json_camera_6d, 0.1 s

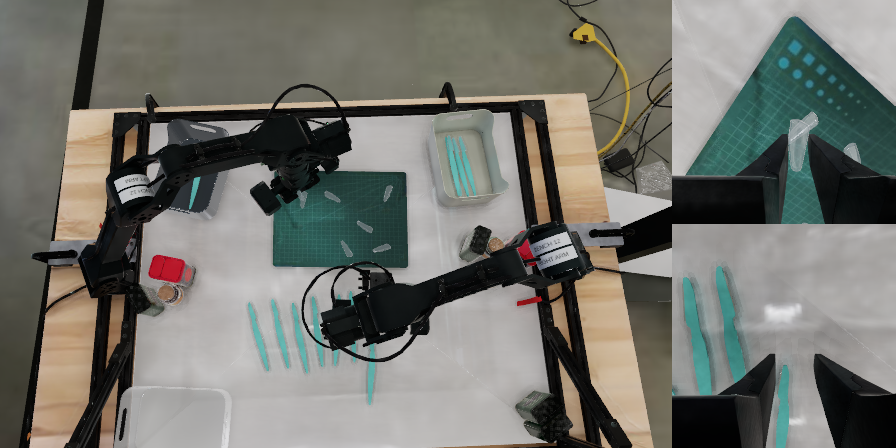R 82 194 963, 0 26 96, 100 2 -1, 25. L -81 -69 1014, -2 27 96, 79 -58 18, 12. Camera 1017, 1 -26 -97
{"right": {"position": [0.082, 0.194, 0.963], "rotation": [0.019, -0.965, 0.263, 1.000, 0.017, -0.010], "gripper": 0.025}, "left": {"position": [-0.081, -0.069, 1.014], "rotation": [-0.609, -0.767, 0.202, 0.793, -0.581, 0.184], "gripper": 0.012}}

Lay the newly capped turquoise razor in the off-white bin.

{"right": {"position": [0.079, 0.214, 0.943], "rotation": [0.031, -0.964, 0.264, 1.000, 0.029, -0.010], "gripper": 0.025}, "left": {"position": [-0.081, -0.069, 1.014], "rotation": [-0.609, -0.767, 0.202, 0.793, -0.581, 0.185], "gripper": 0.000}}
